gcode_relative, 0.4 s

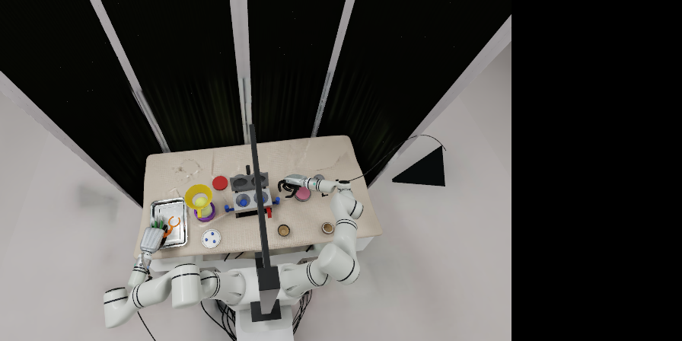R 446 -151 66, -46 70 -55, 83 56 2, 35, tips -17 88 122, -34 116 149, -43 76 115, -55 77 96, -72 81 90. L 287 423 83, 39 -42 -82, 82 -26 52, 17, tips 8 88 114, 30 106 149, 28 82 89, 43 83 79, 60 85 70. Camera -151 24 1340, 51 -3 -86, -9 -100 -2

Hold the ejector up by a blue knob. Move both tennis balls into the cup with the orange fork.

T1 G91 G1 X0.0 Y0.0 Z0.0 A0.0 B0.0 C0.0 S41.2
T2 G91 G1 X0.0 Y0.8 Z-17.6 A0.6 B-0.2 C0.0 S0.0
